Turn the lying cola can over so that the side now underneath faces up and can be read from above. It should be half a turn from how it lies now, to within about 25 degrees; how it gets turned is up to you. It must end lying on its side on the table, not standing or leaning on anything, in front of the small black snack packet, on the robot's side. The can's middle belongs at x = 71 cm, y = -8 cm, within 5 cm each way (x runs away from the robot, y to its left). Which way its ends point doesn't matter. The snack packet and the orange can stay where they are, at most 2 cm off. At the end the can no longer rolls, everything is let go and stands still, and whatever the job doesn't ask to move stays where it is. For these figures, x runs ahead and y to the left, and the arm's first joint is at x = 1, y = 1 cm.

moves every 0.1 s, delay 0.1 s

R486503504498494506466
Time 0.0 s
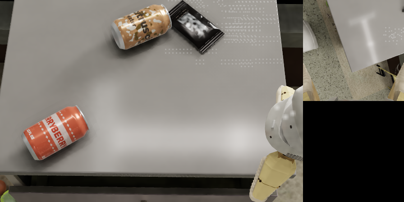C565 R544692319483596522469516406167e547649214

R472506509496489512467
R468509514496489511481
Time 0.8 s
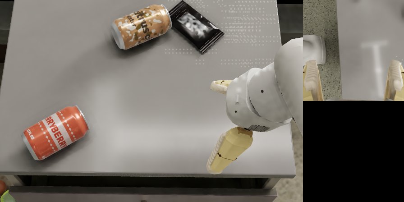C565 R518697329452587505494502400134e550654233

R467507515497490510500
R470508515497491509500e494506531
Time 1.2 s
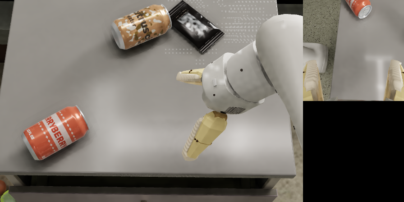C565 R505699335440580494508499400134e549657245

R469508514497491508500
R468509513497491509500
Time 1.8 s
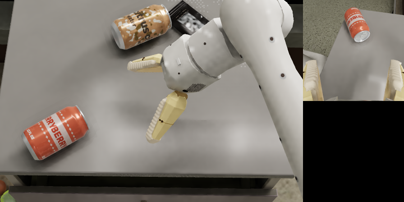C565 R486704342428565477528497404134e546666264

R467510507497491508500e487512528
R471510504497491509500e488511524
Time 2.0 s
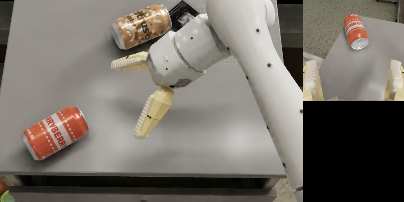C565 R479705343426560470535497406134e544668270

R476510501497492508500
R481510500497494506500
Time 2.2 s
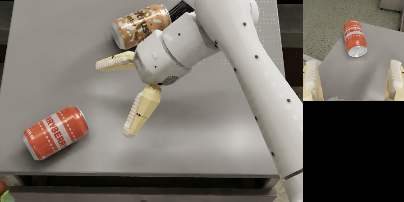C565 R474707344424555465541497409134e542670274

R484507500498495505500
R490504500499496503500
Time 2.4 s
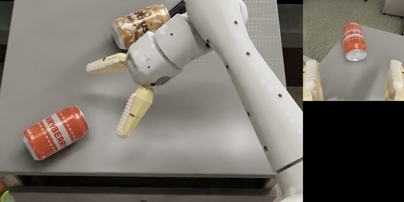C565 R471708343424552461544498410134e541672277

R492503498499496504500
R492503497499496505500
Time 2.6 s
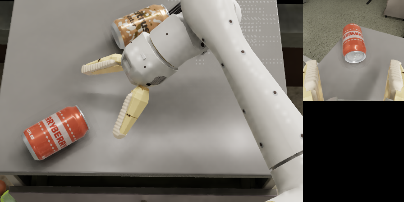C565 R469709343423549459547498412134e541673278

R493504498498496504500
R495503498498497503500
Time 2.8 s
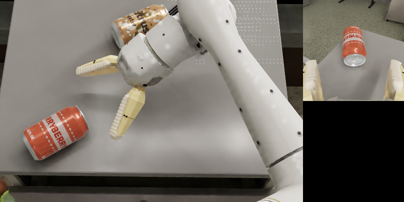C565 R468710342423547456549499413134e541675280

R495503498499497503500
R495502498500497503500
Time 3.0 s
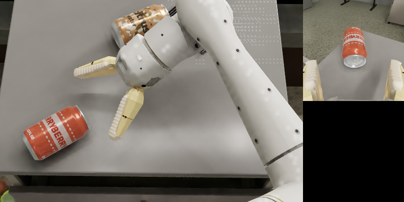C565 R467710342423545454551499414134e540676281

R495502499499497503500
R496502498499497503500
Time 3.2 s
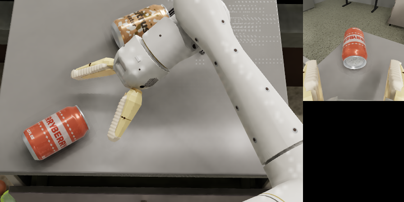C565 R466710342423543453552500415134e540677282

R496502499e495499503
Re495497501
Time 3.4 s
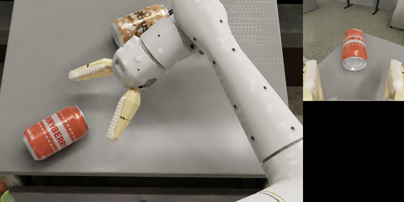C565 R466711341423541451554501416134e540677283

hold
hold
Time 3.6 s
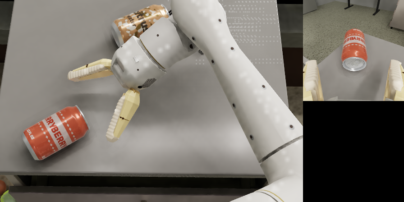C565 R465711341423541451554500416134e539676283

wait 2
R490509494
R481518489
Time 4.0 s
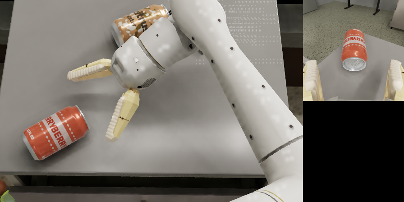C565 R463712341423541451554501416134e539676282

R481517487
R485513489
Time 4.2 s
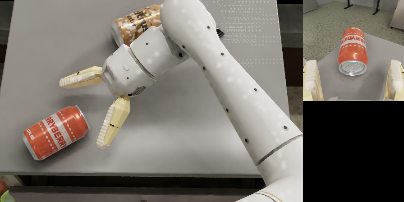C565 R459716338423541451554500416134e539675282

R490508491500500500494
R493506493500500500494
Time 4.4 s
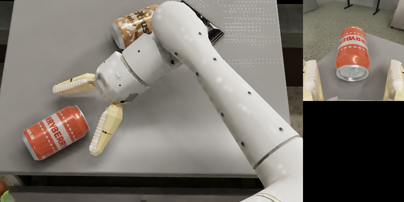C565 R456718337423541451554500416131e539675281

R497503497500500500487
R500501499500500500487
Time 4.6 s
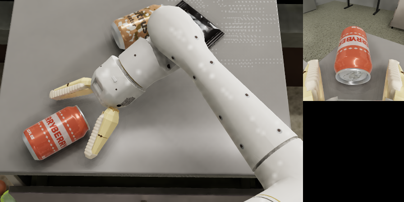C565 R455719336423541451554500416123e539675281

R501500500500500500487
R501500500500500500487
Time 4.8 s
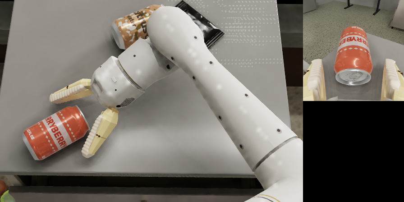C565 R455719336423541451554500416113e539675281

R501500500500500500487
R501500500500500500487
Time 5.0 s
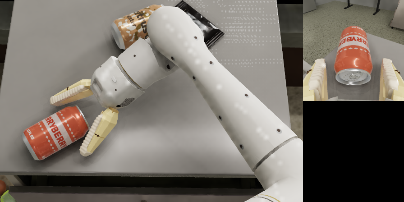C565 R455719336423541451554500416103e539675281

R500500500500500500487
R500500500500500500487
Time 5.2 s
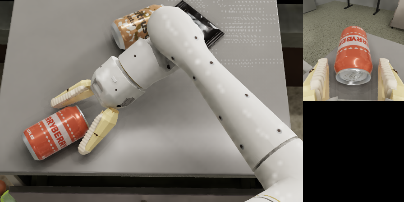C565 R455719336423541451554500416092e539675281

R500500500500500500487
R500500500500500500487
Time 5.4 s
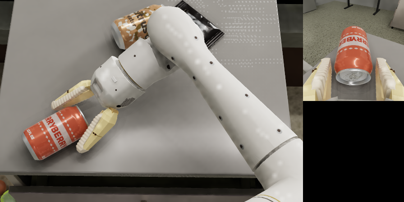C565 R455719336423541451554500416082e539675281

R500500500500500500487
R500500500500500500487
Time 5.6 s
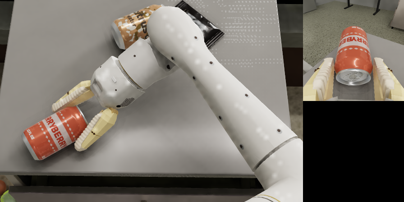C565 R455719336423541451554500416072e539675281

R500500500500500500487
R500500500500500500487
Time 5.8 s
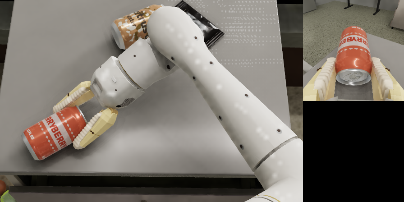C565 R455719336423541451554500416065e539675281

R501500500500500500487
R501500500500500500494
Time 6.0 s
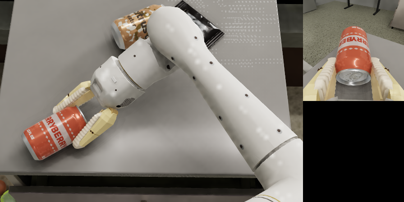C565 R455719336423541451554500416064e539675280

R500500500500500500494
R500489500500500500494
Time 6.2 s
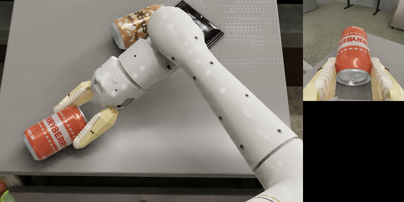C565 R456719336423541451554500416064e539675280

R500478500500500500504
R499467501
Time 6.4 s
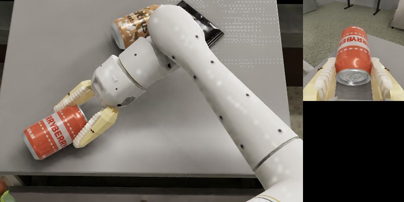C565 R456715336423541451554500416064e539674280

R499461500
R498475500
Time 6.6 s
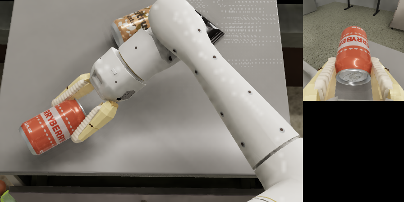C565 R456707336423541451554500416064e538673279

R498492500
hold
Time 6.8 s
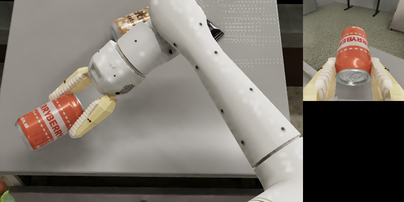C565 R456706336423541451554500416064e538672279

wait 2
R508499506508503499500
R517497511515506499500
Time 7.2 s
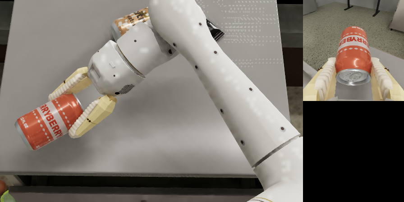C565 R456706337423544454553504415064e538671277

R527494515518508499500
R531495517518508499500
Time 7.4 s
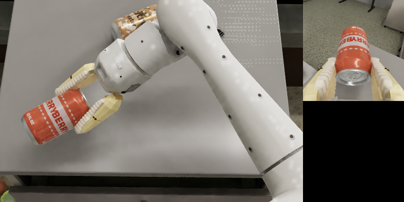C565 R461705340421550465548515414064e541669273

R533495518518508499500
R533496518518508499500
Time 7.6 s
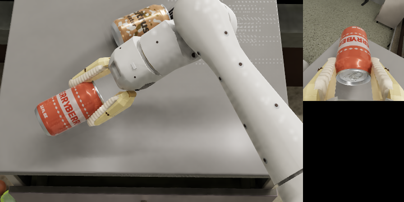C565 R467704344419554476544527414064e544666267

R533496518518508499500
R532496518517508499500
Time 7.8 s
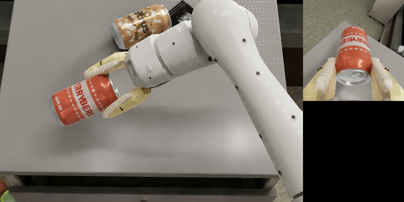C565 R474704349419557488539538416064e546665262

R531496517517508499500
R532497517518508498500
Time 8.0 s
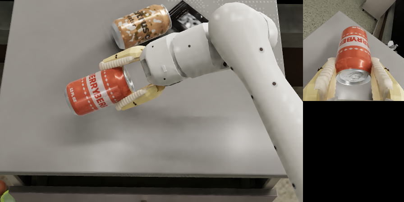C565 R480703353419559501535549420064e549663257

R533497517518508498500
R532497516517508499500
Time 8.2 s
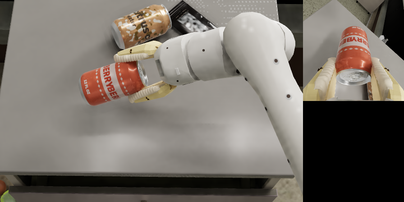C565 R487702357420559513531559425064e551662252

R532498516517508499500
R532498517517508499500
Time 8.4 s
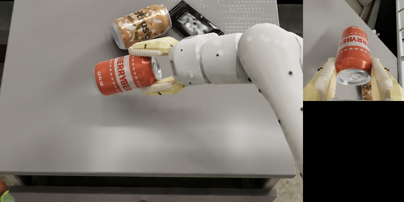C565 R493702361422557526527568432064e553661247

R533499517517507499500
R533500516517507499500
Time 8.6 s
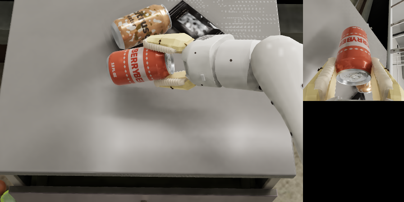C565 R499701365424553537525577441064e555661242

R533501517517508499500
R533501517517508499500
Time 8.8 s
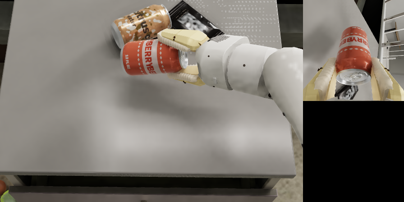C565 R506700369427548548523584451064e557662239

R529502514517508500500
R525503512516508500500
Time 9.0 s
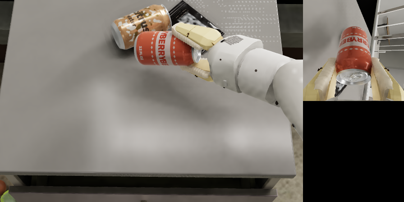C565 R511700373430541558521590462064e559663235

R516503505525495485500
R506503500534483470500
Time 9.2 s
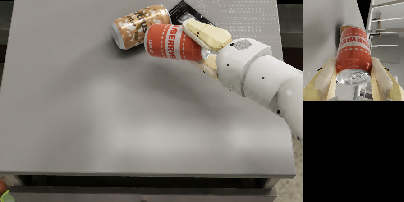C565 R515700374433537564532592480064e562665233

R503501500535481468500
R503501500535481468500
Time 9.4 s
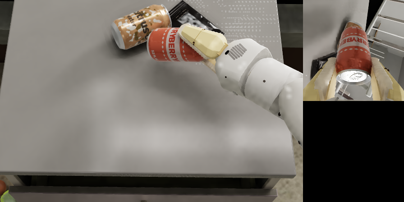C565 R514700374433538563556582511064e564668233

R503501500536480468500
R503501500536480468500
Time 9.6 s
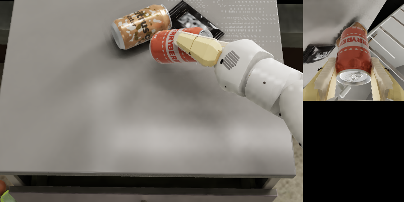C565 R514700374432538563571557542064e567671233

R504502500535481468500
R503501500535481468500
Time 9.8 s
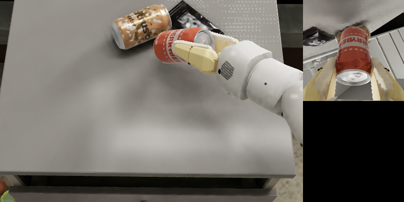C565 R514700374433538563573523564064e569675234

R502510501520490483500
R502520501504499498500
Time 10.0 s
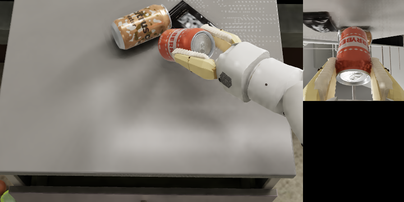C565 R515701374433537564569500573064e571677234

R508523493498500498500
R514518487496500496500
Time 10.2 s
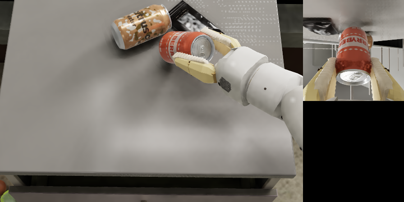C565 R515706373433538563569500573064e572678234

R514521488496500495500
R511526491495500495505e504503496
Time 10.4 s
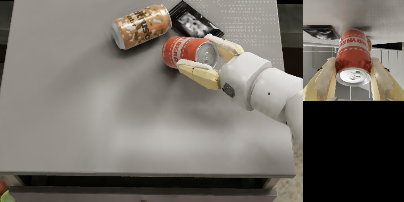C565 R518708371434541563569500572065e572678232

R508526492495500495500
R503521496496499497500
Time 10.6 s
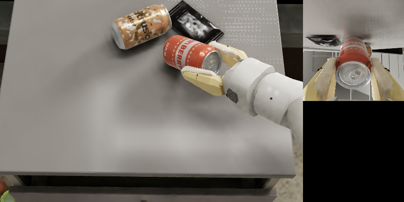C565 R520712369436546562569500572065e572678231

R501518499497499498500
R499516500498500498500
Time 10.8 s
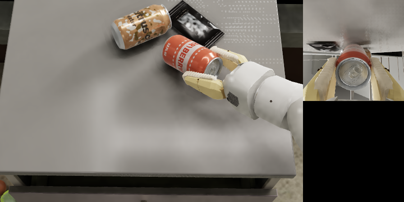C565 R520715369436548560569500573065e573678232

R498514500498500498500
R498510500
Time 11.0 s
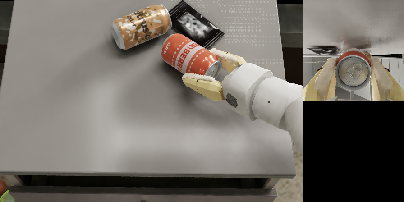C565 R520717369437549560569500572065e573679232

R498508500498500499500
R498509500
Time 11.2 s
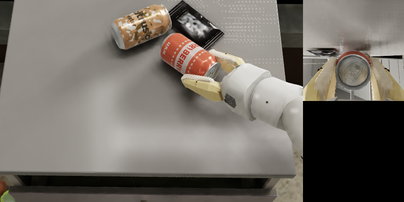C565 R520718370437550560569501572064e572678233

R498509500499499498500
R498508501
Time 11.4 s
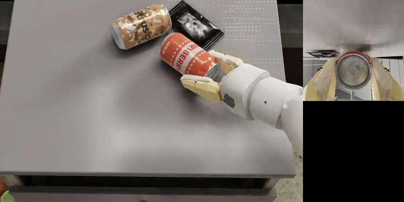C565 R519719370437550559569500572064e572678233

R498508501
R499506500
